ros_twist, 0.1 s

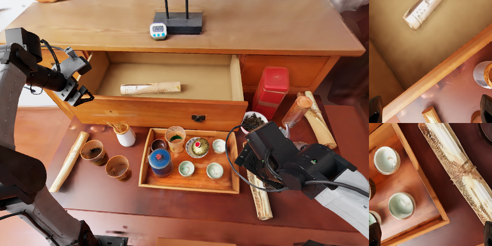R 236 -178 155, 40 3 -91, -47 -85 -24, 88. L 441 386 240, 50 -18 -85, -60 -78 -18, 88. Camera 13 -1 698, 56 6 -83, 6 -100 -3

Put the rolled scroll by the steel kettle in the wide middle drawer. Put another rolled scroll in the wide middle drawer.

right_twist: {linear: {x: -0.067, y: -0.048, z: -0.061}, angular: {x: -0.25, y: 0.06, z: 0.37}}
right_gripper: {position: 0.088}
left_twist: {linear: {x: -0.123, y: 0.075, z: -0.071}, angular: {x: -0.17, y: 0.34, z: 0.29}}
left_gripper: {position: 0.089}
